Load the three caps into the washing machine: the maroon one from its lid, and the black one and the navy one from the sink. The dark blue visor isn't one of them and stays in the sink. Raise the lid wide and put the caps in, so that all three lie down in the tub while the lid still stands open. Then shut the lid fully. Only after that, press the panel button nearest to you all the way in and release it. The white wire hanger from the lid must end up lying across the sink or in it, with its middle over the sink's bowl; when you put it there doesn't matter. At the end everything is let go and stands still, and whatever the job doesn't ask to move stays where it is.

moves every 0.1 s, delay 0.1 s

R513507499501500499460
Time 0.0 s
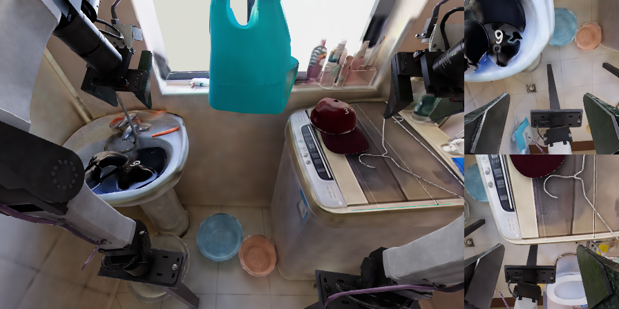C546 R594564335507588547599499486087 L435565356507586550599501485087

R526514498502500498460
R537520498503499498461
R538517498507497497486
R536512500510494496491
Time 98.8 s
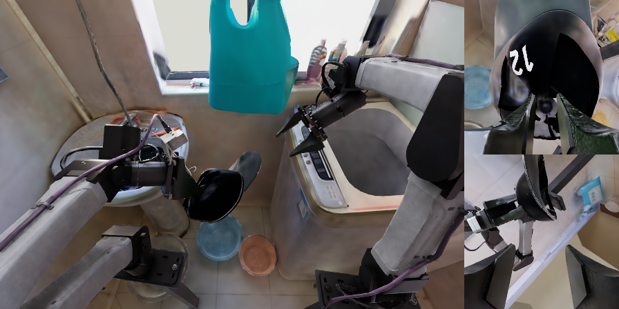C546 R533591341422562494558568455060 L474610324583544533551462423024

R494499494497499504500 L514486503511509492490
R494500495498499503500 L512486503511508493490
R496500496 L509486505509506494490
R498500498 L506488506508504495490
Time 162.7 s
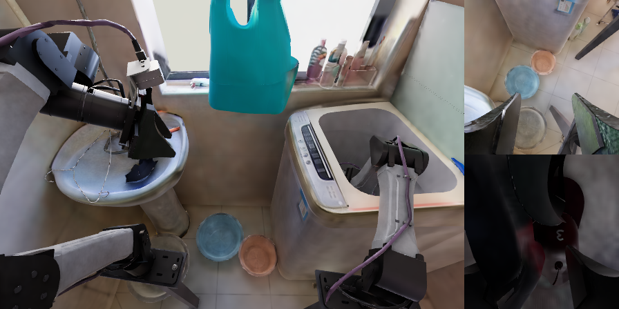C546 R614711369509583555599499484061 L466571328580554527535496406060

R503488514505499499500
R503490511504499499500
R504468508
R506446506501500499500
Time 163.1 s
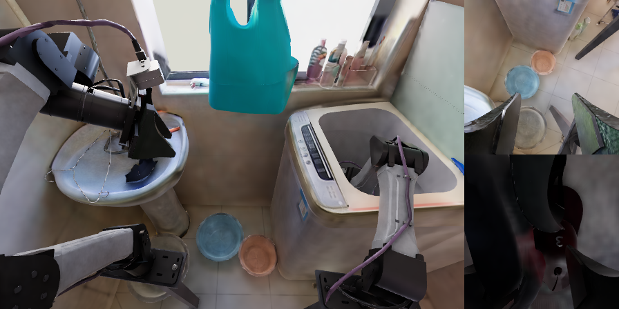C546 R614709371509581558599500485061 L466571328580554527535496406060

R508428506499500499490
R511425506496501499490
R509433494493501500493
R506444478489502502500
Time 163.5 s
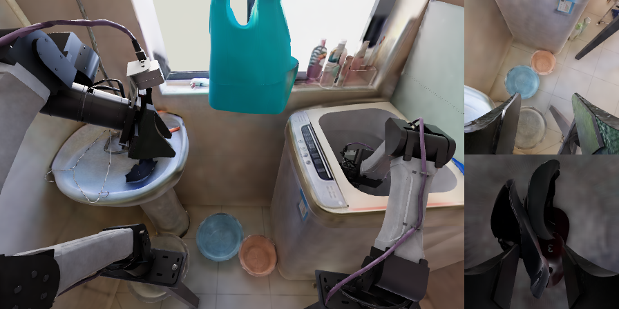C546 R618684379512576565599497485051 L466571328580554527535496406060

R504452464487502503500
R503454459486502502500
R502453455488502502500
R502452454490501501500
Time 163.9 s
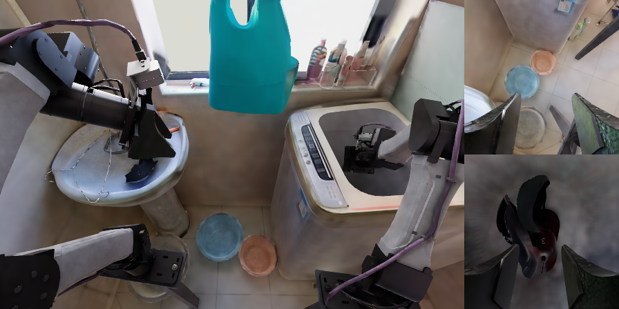C546 R621661377514576564598497482051 L466571328580554527535496406060

R502453450491501501500
R502454449492501501500
R499455447493501501500
R497456447494501502500
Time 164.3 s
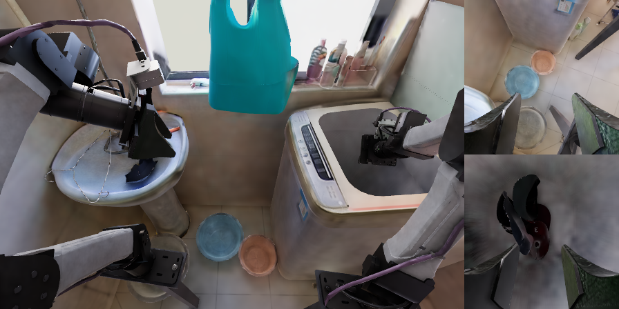C546 R625639368518574564598495479051 L466571328580554527535496406060

R495457446495500502500
R495459446496500502500
R493461445496500501500
R491462445496500501500
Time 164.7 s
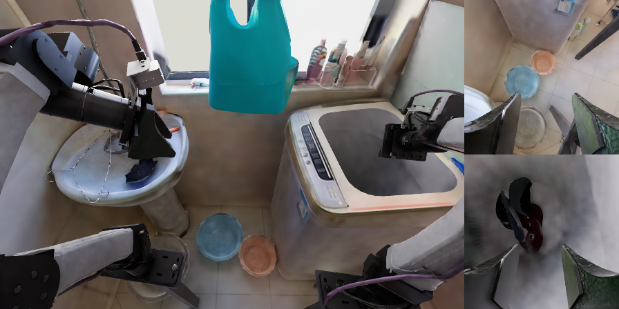C546 R627617355523570568597493475051 L466571328580554527535496406060

R490463445496501501500
R489464445497501502500
R489465445498501502500
R490463447499501501500
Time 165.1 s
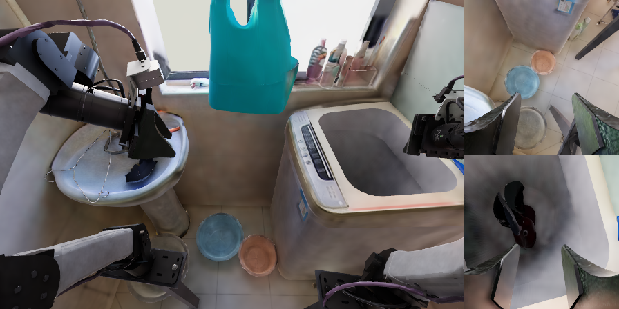C546 R627598341529564571595490471051 L466571328580554527535496406060

R491459450500501500500
R493454453502500500500
R494452454503501499500
R494453454503501500500
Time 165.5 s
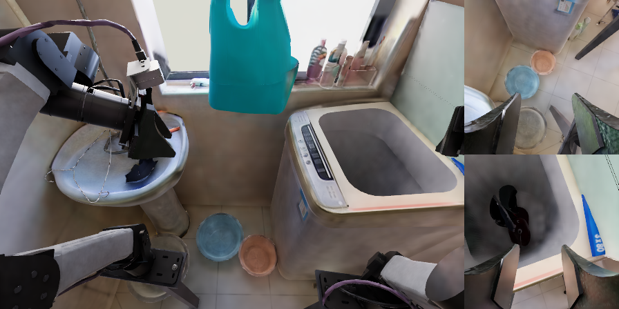C546 R628581325536557574593488464051 L466571328580554527535496406060

R493454457503500500500
R495454460504500500500
R499453465505499499500
R502452470506499499500
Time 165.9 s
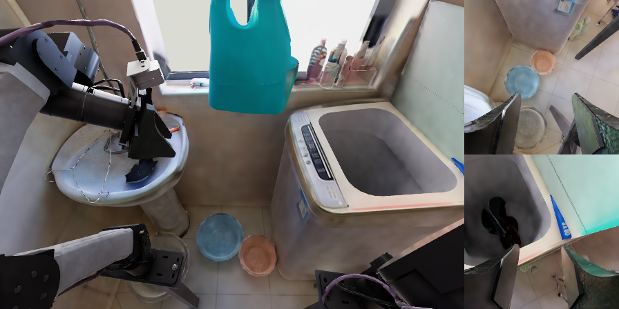C546 R631561310546548575588484456051 L466571328580554527535496406060

R510452482507496499500
R520454492508494500500
R528459507508491501500
R535463515508491502500
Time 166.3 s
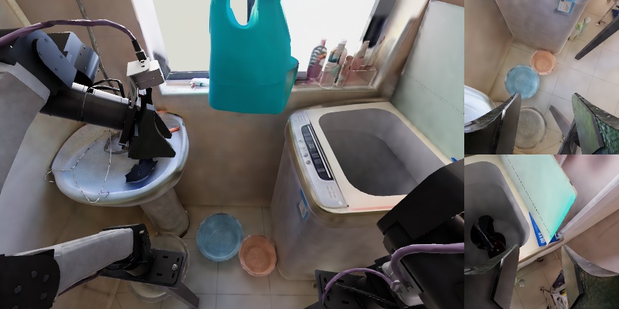C546 R636539302553534578585478452051 L466571328580554527535496406060

R523480515505492504500
R511495509503495506500
R498503504502497506500
R497505502501498506500
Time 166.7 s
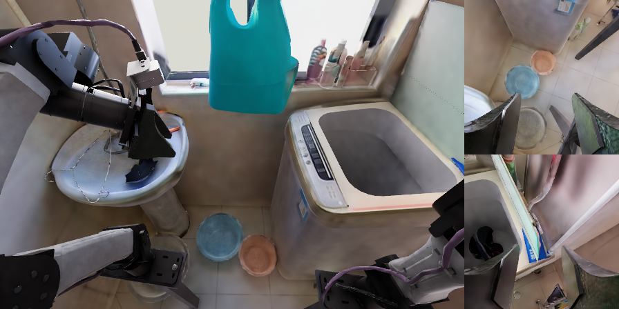C546 R645531306548530583588479457051 L466571328580554527535496406060

R498507502501499506500
R498507502500499506500
R499507501500500506500
R501506500500500505500
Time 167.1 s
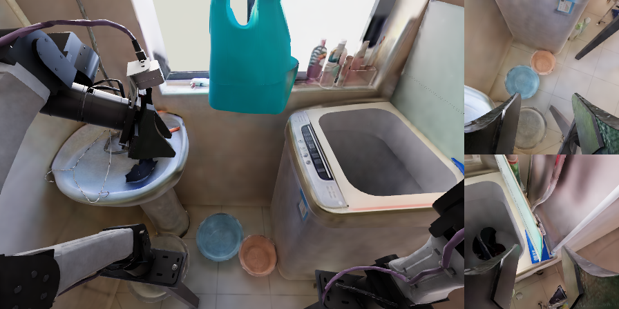C546 R644531306547530583588481457051 L466571328580554527535496406060

R502506500500500503500
R502504500
R501502501
hold
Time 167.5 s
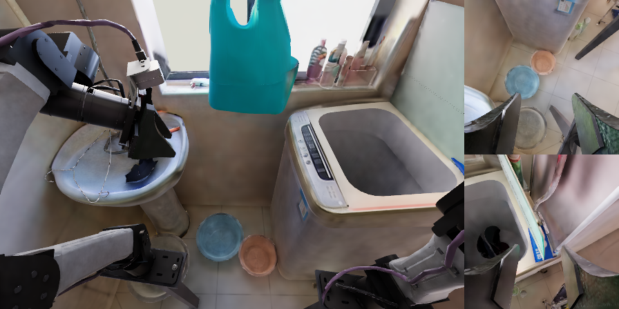C546 R644532306545531584589484458051 L466571328580554527535496406060

R501502500
R501502499
R501502500
hold
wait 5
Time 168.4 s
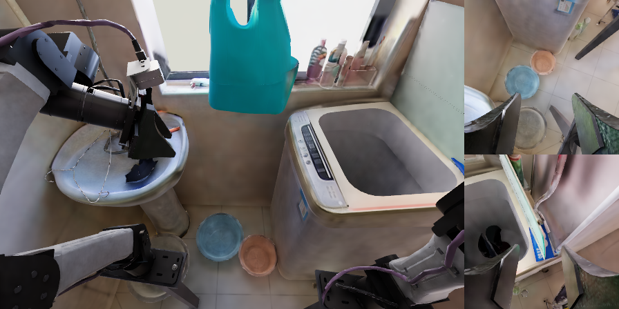C546 R644533306545532584589485458051 L466571328580554527535496406060

R501498499
R502502514500495499500
R504506529500490499500
R505508532500489499500
R502512533498488498500
R496512531496488497500
R485509523493491493500
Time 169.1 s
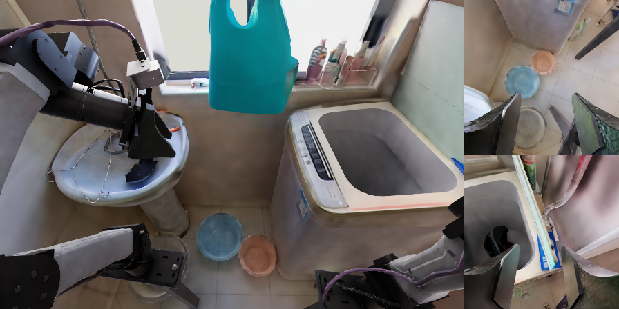C546 R644536316535533588594486468051 L466571328580554527535496406060

R478509512491494491500
R466513504489496491500
R454513499487497490500
R458510497489497492500
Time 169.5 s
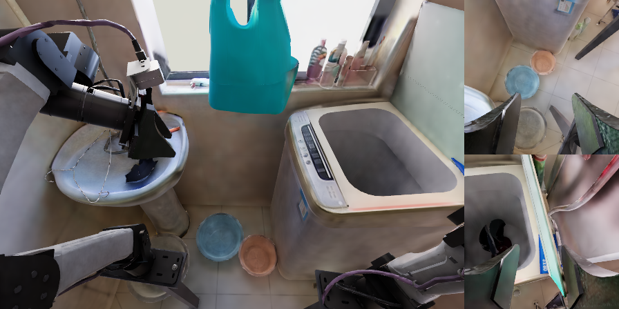C546 R639540321532537587594476476051 L466571328580554527535496406060

R458513495488498492500
R461519493486500492500
R458525493484500492500
R458526492483501492500
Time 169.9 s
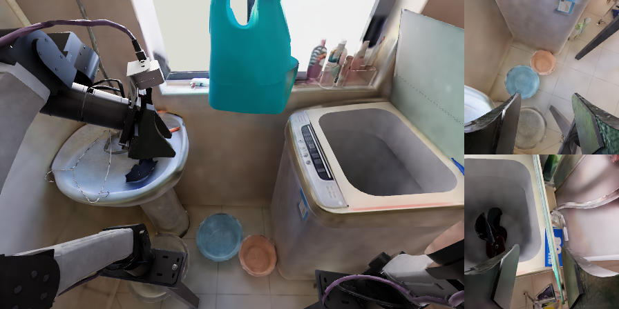C546 R626543323531543585592466483051 L466571328580554527535496406060

R462528489483503491500
R467529488484505491500
R470532487484506492500
R473532486484508492500
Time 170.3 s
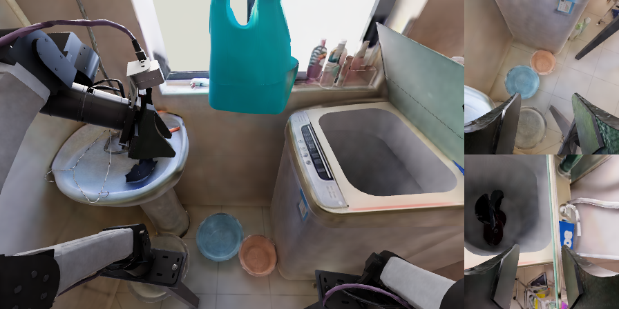C546 R611550324531551580589455494051 L466571328580554527535496406060

R477532486484510493500
R479533486485511493500
R482534486485513493500
R485533486486513493500
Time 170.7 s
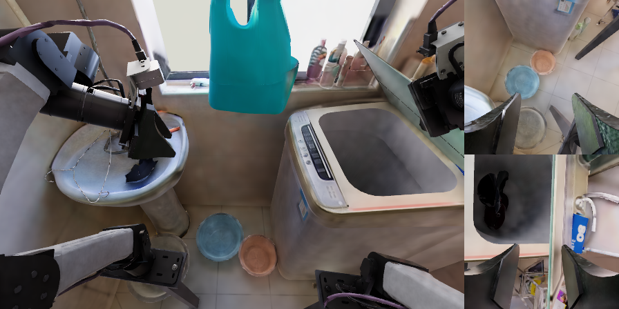C546 R598561326533561573586450503051 L466571328580554527535496406060

R487532487487514495500
R489534489487515497500
R489535491488514498500
R488539493487514501500
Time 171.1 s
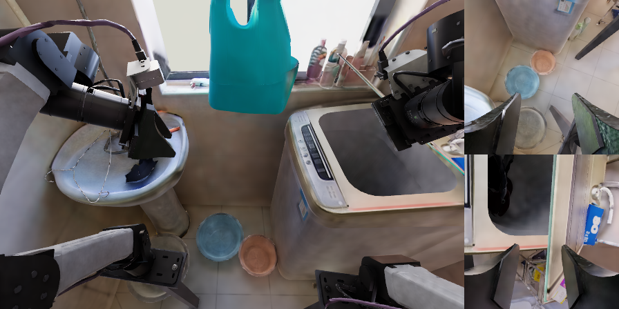C546 R589570325536567564586449505051 L466571328580554527535496406060

R488540494488513503500
R488538496489513504500
R489538496489511506500
R489538498490510507500
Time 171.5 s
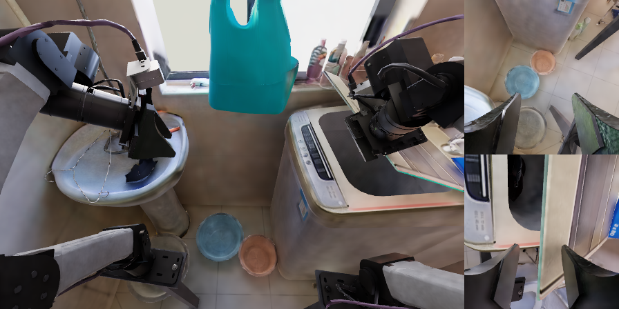C546 R583584327537578551589455505051 L466571328580554527535496406060

R489539499490508508500
R487541502491506512500
R486542505492505515500
R488533506495504514500
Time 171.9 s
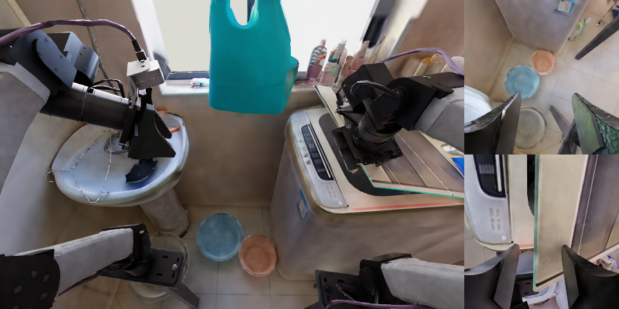C546 R579597327532586540593464503051 L466571328580554527535496406060

R491533507496504514500
R492532509497503514500
R494527507497502512500
R495525507498501509500
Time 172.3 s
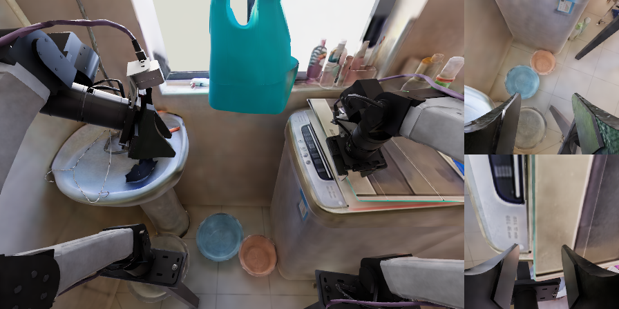C546 R577608328520592534598478501051 L466571328580554527535496406060

R495520507499500507500
R498519506499500506500
R500515504499500504500
R501513503499500503500
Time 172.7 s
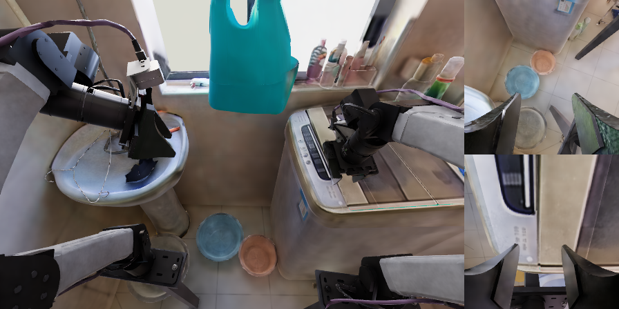C546 R575614330512594532599487500051 L466571328580554527535496406060

R501511503
R501511502499499501500
R502512501498499501500
R502511501
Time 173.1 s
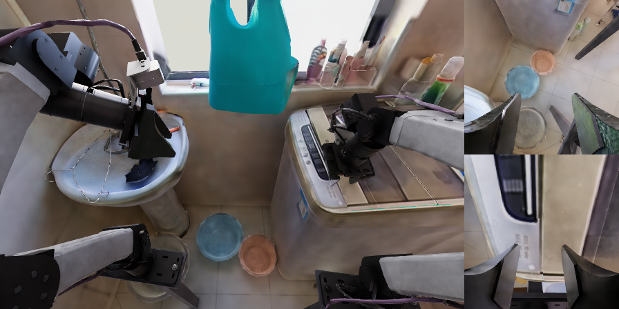C546 R575618331510594533600490500051 L466571328580554527535496406060

R503512501498499501500
R503509500
R503506499
R503505498
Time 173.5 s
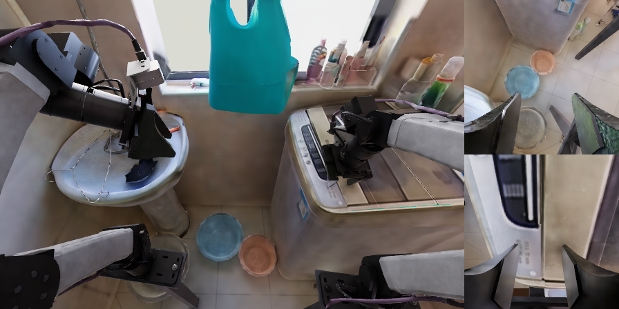C546 R575620332508594533600492499051 L466571328580554527535496406060

R503506497497498499500
R503506497497499499500
R503506496497499499500
R503505496497499499500
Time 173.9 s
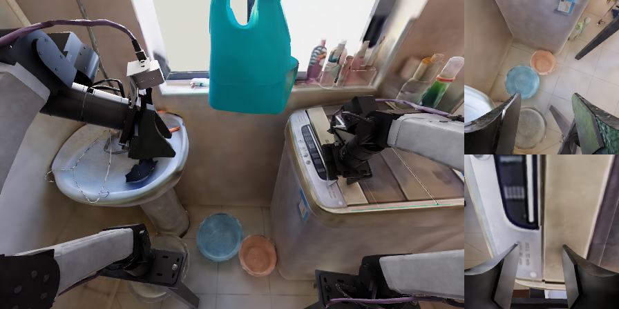C546 R575620332507594534600493499051 L466571328580554527535496406060

R503506496497499499500
R503505496497499499500
R503505496497499499500
R503505496497500499500
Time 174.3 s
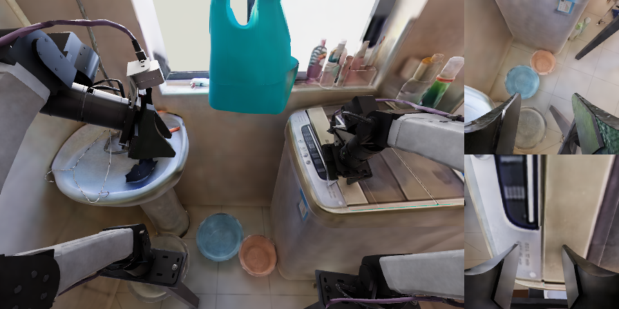C546 R575620332507594534600492500051 L466571328580554527535496406060

R503506496497500499500
R503505496497500499500
R503505496497500499500
R500489501496502499495
R497472505494503499495
R490474517491508499482
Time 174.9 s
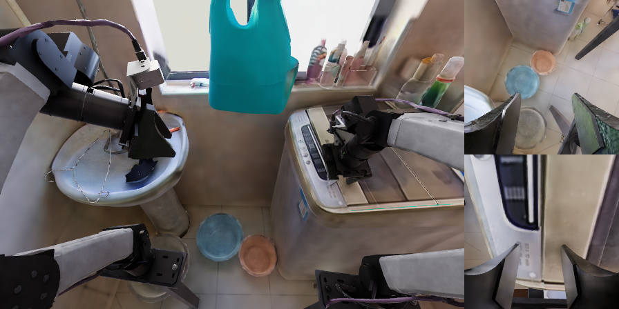C546 R575619333507594533600493500048 L466571328580554527535496406060

R484481527490512499485
R484495518489512499490
R486502514487514497484
R487499516487516496485
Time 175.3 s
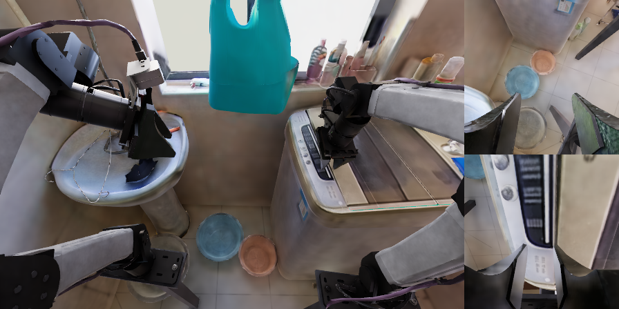C546 R570616343506596526600495494029 L466571328580554527535496406060

R489494518490514496490
R489497517491514496490
R491498509490513495490
R492498510490512495495
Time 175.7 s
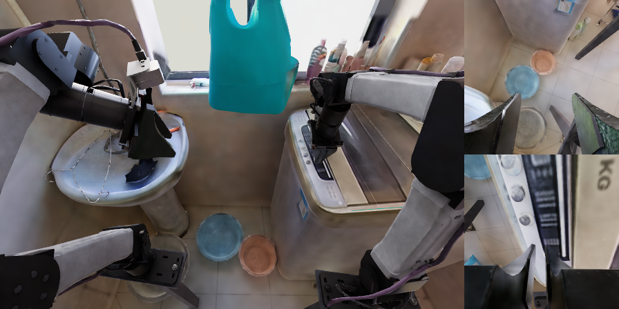C546 R565617352508598517598495483007 L466571328580554527535496406060

R492499507490510495500
R497497498492508495500
R501499493493506495496
R503502491494504495500
